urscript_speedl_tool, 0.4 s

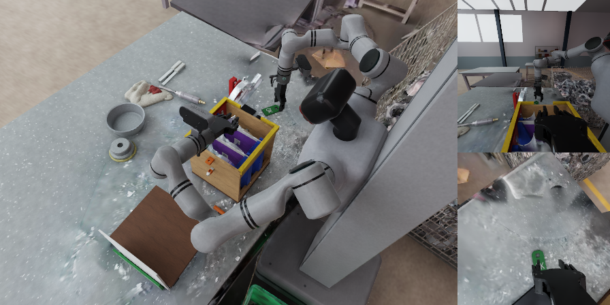R 225 1025 948, 1 100 -4, 22 -4 -97, 56. L 11 778 654, 55 35 76, 81 0 -59, 25. Camera 1090, 0 83 56, 100 0 0

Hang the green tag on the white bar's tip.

speedl(in_tool([-0.003, -0.032, 0.001, 0.06, -0.02, -0.28]), a=5) # right
rq_move(28) # right
speedl(in_tool([0.000, 0.000, 0.000, 0.00, 0.00, 0.00]), a=5) # left
rq_move(152) # left
